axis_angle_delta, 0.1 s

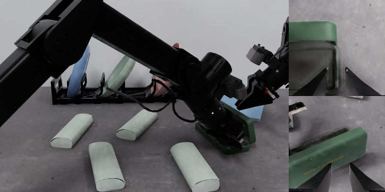R 456 -250 76, 5 71 -70, 100 -9 -3, 25. L 340 -210 24, 21 -59 -78, -94 -33 0, 25. Camera -339 -16 368, 95 1 -32, 1 -100 0

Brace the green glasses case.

right position: 0.1 0.2 -0.1; rotation: -0.21 -0.89 -0.39 0.6; gripper: 2.6
left position: 0.1 -0.3 -0.7; gripper: 2.6
